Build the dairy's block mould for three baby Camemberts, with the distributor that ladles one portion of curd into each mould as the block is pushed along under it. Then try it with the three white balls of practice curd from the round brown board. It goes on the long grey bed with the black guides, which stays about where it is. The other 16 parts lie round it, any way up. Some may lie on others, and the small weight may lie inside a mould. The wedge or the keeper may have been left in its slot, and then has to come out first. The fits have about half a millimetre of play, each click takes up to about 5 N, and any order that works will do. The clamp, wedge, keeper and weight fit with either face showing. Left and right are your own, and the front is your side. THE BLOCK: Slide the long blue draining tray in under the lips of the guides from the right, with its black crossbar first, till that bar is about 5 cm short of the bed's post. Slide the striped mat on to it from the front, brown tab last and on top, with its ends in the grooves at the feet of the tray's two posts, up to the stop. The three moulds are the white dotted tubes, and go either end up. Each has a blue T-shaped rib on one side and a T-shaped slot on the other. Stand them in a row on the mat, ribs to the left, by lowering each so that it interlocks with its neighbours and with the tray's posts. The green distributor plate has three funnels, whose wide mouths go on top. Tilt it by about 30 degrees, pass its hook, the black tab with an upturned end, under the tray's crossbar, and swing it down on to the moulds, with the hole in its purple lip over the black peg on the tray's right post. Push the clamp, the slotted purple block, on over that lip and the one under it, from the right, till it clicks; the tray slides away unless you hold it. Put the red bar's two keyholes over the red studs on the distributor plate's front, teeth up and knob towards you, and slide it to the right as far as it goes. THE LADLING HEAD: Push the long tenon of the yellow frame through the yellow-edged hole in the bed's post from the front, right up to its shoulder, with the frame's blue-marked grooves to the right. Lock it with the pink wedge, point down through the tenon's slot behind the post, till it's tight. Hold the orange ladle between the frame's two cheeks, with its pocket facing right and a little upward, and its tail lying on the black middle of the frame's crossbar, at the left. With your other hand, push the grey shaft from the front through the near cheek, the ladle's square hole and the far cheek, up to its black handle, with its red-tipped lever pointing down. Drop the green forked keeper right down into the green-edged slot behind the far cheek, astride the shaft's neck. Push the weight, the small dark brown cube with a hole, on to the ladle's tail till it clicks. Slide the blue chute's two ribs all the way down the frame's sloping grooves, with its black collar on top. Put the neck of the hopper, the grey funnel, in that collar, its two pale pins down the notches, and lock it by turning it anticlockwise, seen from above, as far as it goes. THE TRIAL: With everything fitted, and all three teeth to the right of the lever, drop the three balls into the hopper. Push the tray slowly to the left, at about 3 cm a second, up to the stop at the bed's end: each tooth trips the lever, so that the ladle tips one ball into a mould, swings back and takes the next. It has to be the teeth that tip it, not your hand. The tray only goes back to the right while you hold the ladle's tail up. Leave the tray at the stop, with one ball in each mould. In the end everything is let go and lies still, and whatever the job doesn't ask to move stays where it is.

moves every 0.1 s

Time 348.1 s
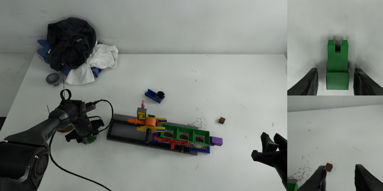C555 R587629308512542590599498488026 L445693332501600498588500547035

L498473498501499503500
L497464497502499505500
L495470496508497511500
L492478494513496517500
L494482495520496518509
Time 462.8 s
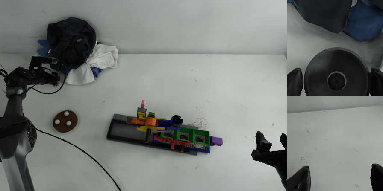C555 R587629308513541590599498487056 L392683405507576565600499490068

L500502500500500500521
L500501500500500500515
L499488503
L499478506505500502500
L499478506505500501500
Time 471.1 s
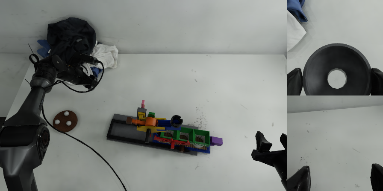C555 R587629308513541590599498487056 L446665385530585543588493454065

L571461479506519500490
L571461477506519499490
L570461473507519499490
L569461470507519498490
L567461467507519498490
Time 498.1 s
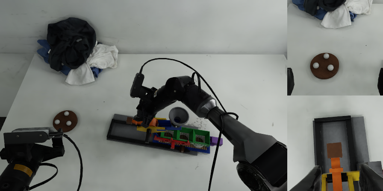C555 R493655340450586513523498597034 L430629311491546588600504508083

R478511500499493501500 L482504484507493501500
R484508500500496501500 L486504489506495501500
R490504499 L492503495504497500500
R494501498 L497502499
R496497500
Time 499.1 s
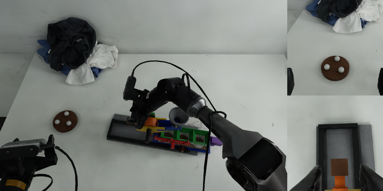C555 R488658340449585511518499598034 L426630307486539591599504514083

hold
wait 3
R500504499
R499507499499500501500
R499509499
R500512498498501501500
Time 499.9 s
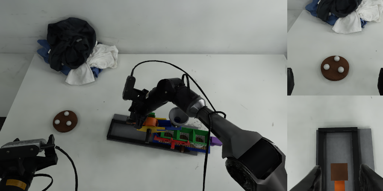C555 R487658340447584511518499598034 L426630307486539591599504514083

R497516498
R494519499
R492521499
R491522499
R493518499
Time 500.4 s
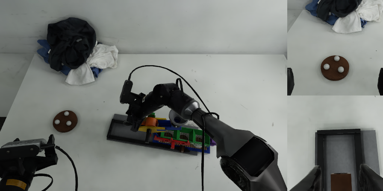C555 R484664340447584511519500598034 L426630307486540591599504514083

R496514499
R498509499
R499505499
R500504499
R501503499
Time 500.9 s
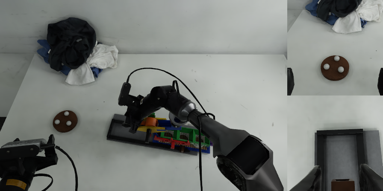C555 R483667340447584510519500598034 L426630307486540591599504514083

R501502499500499500475
R501502499500499500475
R501502499499500500486
R502502499499500500490
R502502499499500500490
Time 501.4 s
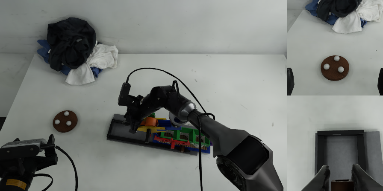C555 R483667340447584510518500598019 L426630307486540591599504514083

R501502499499500500490
R501502499
R501502499
R501502499
R501501499
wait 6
R501501499500499499490
R502501498500497499490
R504501498500498501490
R505500499501499503490
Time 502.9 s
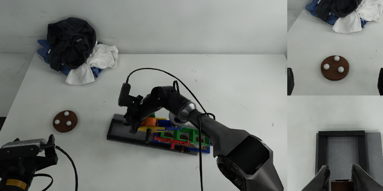C555 R483667340446583509516500599019 L426630307486540591599504514083

R506500499500501503490
R505500498500502502490
R505501499
R504501500500503499490
R504501500499503497490
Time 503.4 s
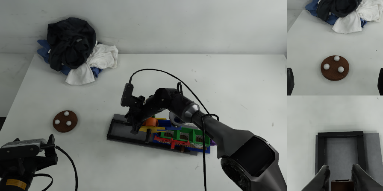C555 R483666340443581511519500598019 L426630307486540591599504514083

R504502500499503495490
R504501499499501494490
R504501499499499493490
R503501499499498494490
R501501499499497496490
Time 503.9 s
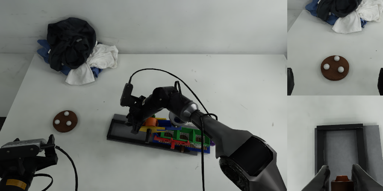C555 R485667340448585510519500598019 L426630307486540591599504514083

R502500500500497498490
R503500500501497500490
R504500499501497501490
R505500499501497503490
R506500498501499504490
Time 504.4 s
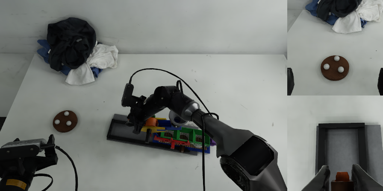C555 R486667339447584509516500599019 L426630307486540591599504514083

R505500498501500504490
R503500498501501503490
R503500500500502502490
R504500500
R504501500500503499490
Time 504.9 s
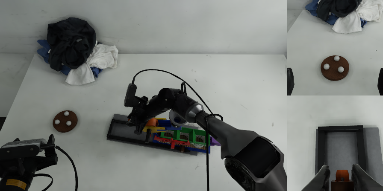C555 R486666339443581511518499598019 L426630307486540591599504514083

R504501500499503497490
R504502499499503495490
R503501499499501494490
R503501499499500493490
R503501498499498496490
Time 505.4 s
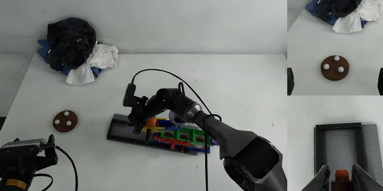C555 R486667339446584512521499598019 L426630307486540591599504514083

R504500498500497500490
R504500498
R505501498
R505501499
R505501499
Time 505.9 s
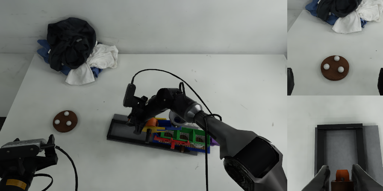C555 R486667339445583511518499598019 L426630307486540591599504514083

R505501499
R505501499
R500500500500500500490
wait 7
R500499501
R499498503501501501490
R499498502
R499498502
R499499502501501500514
R499499502501500500513
R499498502501500501509
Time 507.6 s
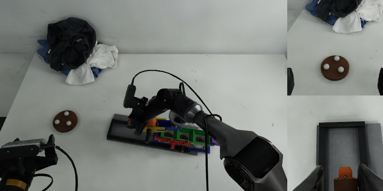C555 R487667338446583510518500598031 L426630307486540591599504514083

R498496504
R498496505
R498496504
R498497503
R498497503
R498497503
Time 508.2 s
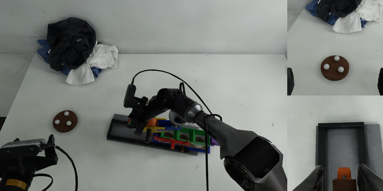C555 R486667339445583511518499598031 L426630307486540591599504514083

R499498502
hold
hold
R505493499 L499502504497499499460
R511488498499500499500 L499505509493498497460
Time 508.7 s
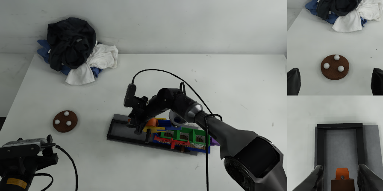C555 R487666340445583511518499598031 L425631308486542590599504514059

R518478497500501499500 L498506516490497495471
R523472495 L498506521488496494490
R532463502502507500500 L498512530483494492500
R540458509504513501500 L497518537480492490500
R551457511505520502500 L496528544476490489500
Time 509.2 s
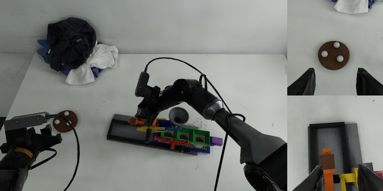C555 R497651342444580521527494596031 L424637319484562577598499521040

R559459511505524502500 L497536547474490488500
R565463508506527502506 L497545547474489489500
R568465505506528503506 L498551544474488489500
R570469499506528503500 L498556539475487490500
R571471494506528504500 L498558535476487491500
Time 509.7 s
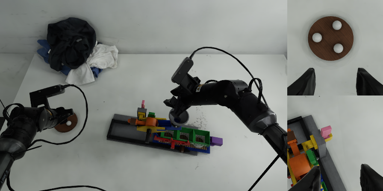C555 R524634344453575547560488579036 L423659339486588545593497536040

R572476488506529505500 L499554526479489493500
R572478484507529505500 L499547519482491495500
R572483478507530506500 L499534512488493496500
R571486474508530506500 L499525509493495497500
R569492468509530507500 L498516506496496498500
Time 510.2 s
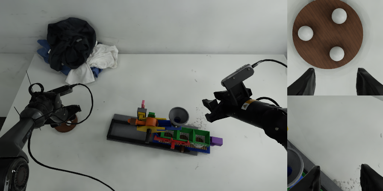C555 R553625335471565570587487547036 L423678345488596524590500544040

R567496464509530507500 L498512505498497499500
R564502459510530507500 L499505504
R562506456511530508500 L499500503
R554511458512527507500 L500496503
R546513461512525507500 L500495503
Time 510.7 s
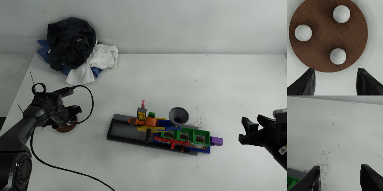C555 R578626318498551586599493507036 L423681345488597521589501546040

R534512469510519505500 L500495503
R526511476508515504500 L500495503
R518507484506510502500 L500496503
R513507489504507502500 L500497502
R508505494502504501500 L500497501
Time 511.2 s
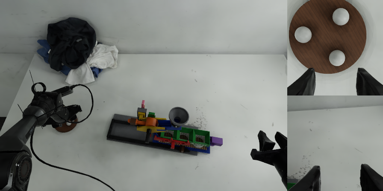C555 R587628309511542590599497489036 L423680346488597522588500547040

R504503497 L500498500
R501502500
R500502500
R500502500
R500502500
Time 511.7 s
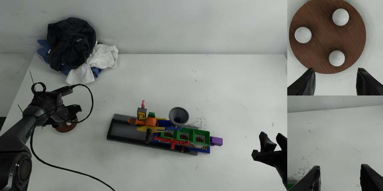C555 R587629308512542590599498488036 L423680346488597522588500547040

hold
hold
hold
L498503501
L497506502
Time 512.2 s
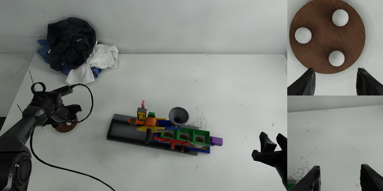C555 R587629308513542590599498487036 L423680346488597523588500547040

L496511503
L496517504
L496523504
L497527503
L497524501
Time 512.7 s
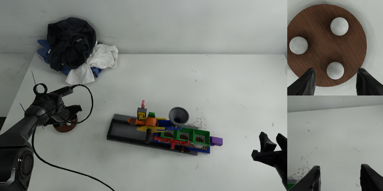C555 R587629308512542590599498487036 L422684349488596524588499547040

L497519500
L498514498
L498511498
L498510497
L498509497
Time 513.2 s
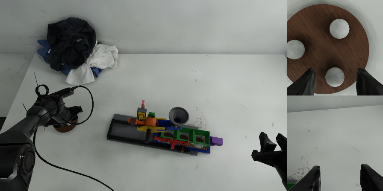C555 R587629308512542590599498487036 L422686349488596524588499547040

L499508497498500501469
L499508496498500501469
L499508496498500501483
L500508496
L500508496
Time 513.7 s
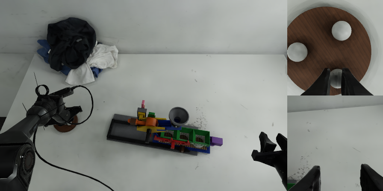C555 R587629308512542590599498487036 L421686350488596525588499547011

L500507496
L500507496
L500506495
L500506495
L500506495
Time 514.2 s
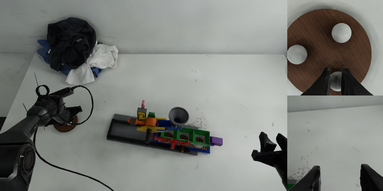C555 R587629308512542590599498487036 L421687350487596526588499547011

L500505495
L500505495
L500505494
L500504494497500499500
L501504495
L501503495
L501503495498500500529
